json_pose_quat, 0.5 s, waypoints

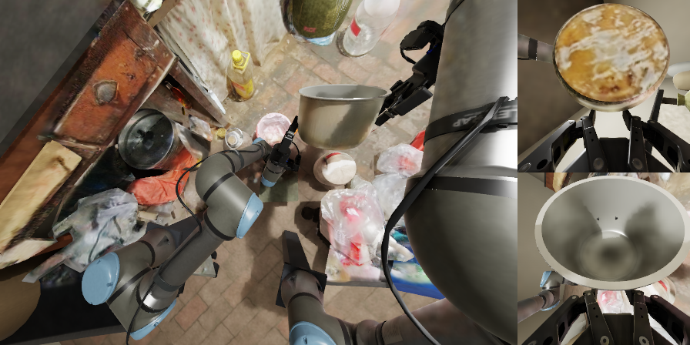R 623 -364 650, -66 40 -63, 66 -9 -74, 56. L 595 -149 602, 71 -22 67, 67 -9 -74, 56. Camera 390 -126 1097, 2 13 -99, 22 -97 -12
{"right": {"position": [0.623, -0.364, 0.650], "rotation": [0.397, -0.722, -0.544, 0.157], "gripper": 0.056}, "left": {"position": [0.595, -0.149, 0.602], "rotation": [0.582, -0.222, 0.341, -0.704], "gripper": 0.056}}

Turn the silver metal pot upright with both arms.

{"right": {"position": [0.631, -0.357, 0.657], "rotation": [0.353, -0.670, -0.637, 0.145]}, "left": {"position": [0.571, -0.152, 0.614], "rotation": [0.649, -0.158, 0.332, -0.666]}}
